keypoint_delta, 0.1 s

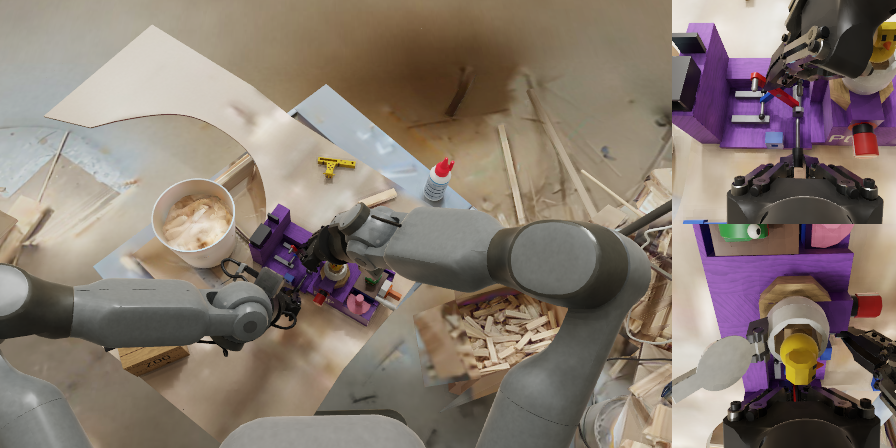R -70 1045 446, -46 84 29, -52 1 -86, 6. L -79 1092 372, 23 87 44, 86 3 -51, 12. Camera 1113, 1 90 44, 100 -1 0

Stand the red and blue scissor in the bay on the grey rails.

R499500500498500496504500506 L501498502491500506512501494
